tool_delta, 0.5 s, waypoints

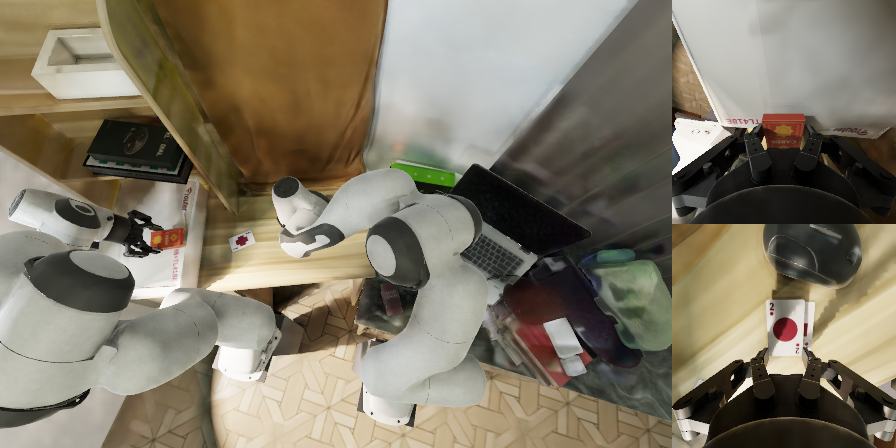R -132 1029 388, -2 100 -3, 87 0 -49, 52. L -541 887 316, 42 90 7, -17 0 99, 60. Camera 1055, 1 92 39, 100 -1 0

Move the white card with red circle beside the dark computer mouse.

R497518507500503501519 L500500500500500500472
